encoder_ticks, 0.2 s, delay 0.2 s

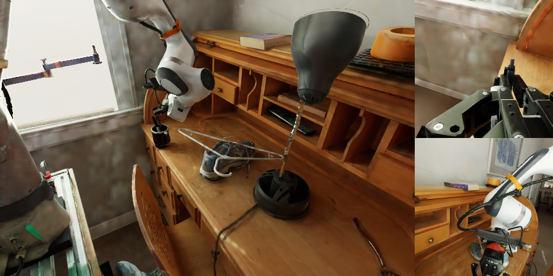R joints 10 23 3 -126 67 119 36, 457 286 143, -23 78 -58, 96 27 -2, 8. Camera 152 -532 547, 48 70 -53, 83 -56 0
2167,2311,2077,614,2813,3405,2459,8

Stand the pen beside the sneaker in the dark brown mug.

2152,2341,2074,626,2819,3397,2417,0
